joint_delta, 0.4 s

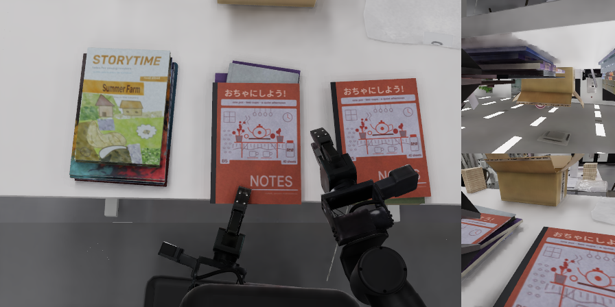R joints 11 -24 30 -103 -105 -11 -18, 416 -118 88, 81 32 -50, -46 -19 -87, 29. L joints 7 9 -59 -67 121 -41 -49, 303 21 38, 98 -19 1, 0 0 100, 4. Camera 138 31 1152, 22 2 -98, 9 -100 0

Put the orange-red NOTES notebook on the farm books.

R500500500500500500500499 L534581499358472467564496
